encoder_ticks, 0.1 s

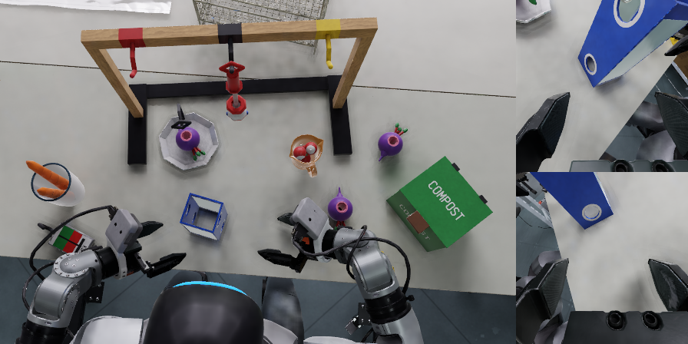R joints -12 -45 8 -28 37 56 50, 192 -61 36, 11 84 -53, 82 -38 -44, 78. L joints 25 44 21 -42 -51 49 -39, 162 126 58, 44 -74 -51, -61 -66 44, 80. Camera 86 -43 927, 24 2 -97, 10 -100 0
1916,1541,2143,1733,2467,2683,2618,78,2327,2548,2288,1565,1468,2608,1600,80

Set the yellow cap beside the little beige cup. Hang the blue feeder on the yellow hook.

1887,1497,2092,1681,2522,2765,2624,58,2296,2604,2325,1556,1443,2618,1560,80
